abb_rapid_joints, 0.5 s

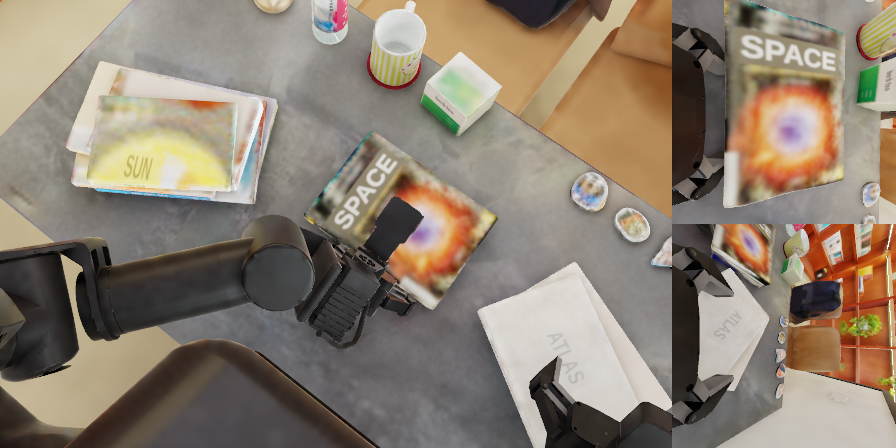R joints 33 -8 -2 -136 -6 46 6, 363 -224 144, 80 13 -58, 15 -99 -2, 107. L joints 0 19 -37 -101 70 44 64, 325 77 -1, 37 1 -93, 3 -100 0, 107. Camera 161 18 907, 20 16 -97, 62 -79 0
T_ROB_R: MoveAbsJ [33.4,-8.0,-1.8,-135.7,-5.8,46.1,6.1], vmax, fine, tool0;
T_ROB_R: g_MoveTo 106.6;
T_ROB_L: MoveAbsJ [0.0,19.3,-37.4,-101.4,70.3,44.3,64.4], vmax, fine, tool0;
T_ROB_L: g_MoveTo 106.6;

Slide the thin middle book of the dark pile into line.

T_ROB_L: MoveAbsJ [0.1,21.8,-36.3,-102.4,71.5,45.3,62.7], vmax, fine, tool0;
